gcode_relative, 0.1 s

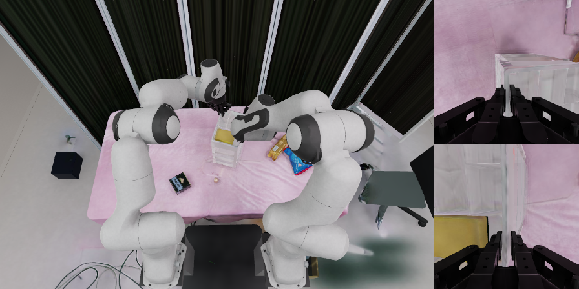R 499 -90 253, 6 25 -97, -27 -93 -26, 12. L 650 5 270, -4 -14 -99, -28 -95 15, 6. Camera -181 -4 1350, 51 2 -86, 0 -100 -3

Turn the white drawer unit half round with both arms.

T1 G91 G1 X-3.3 Y6.2 Z0.4 A0.1 B0.1 C-4.0 S0.0
T2 G91 G1 X1.9 Y-4.9 Z-0.2 A0.0 B0.2 C-4.0 S0.0
